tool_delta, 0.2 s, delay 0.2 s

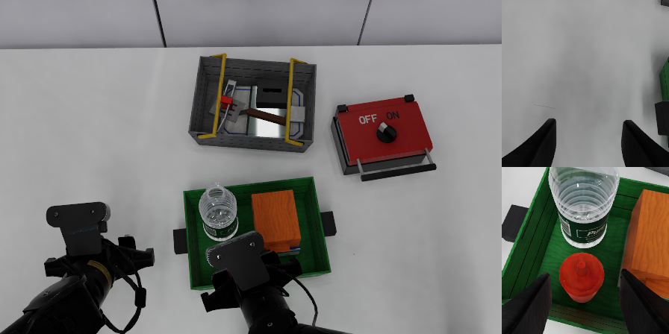R -17 807 221, -25 71 65, 93 -1 37, 47. L -210 781 240, -5 80 59, 100 -1 10, 44. Camera 924, 0 90 43, 100 0 0

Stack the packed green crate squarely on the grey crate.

R511533481497498505501 L498563524501494498499
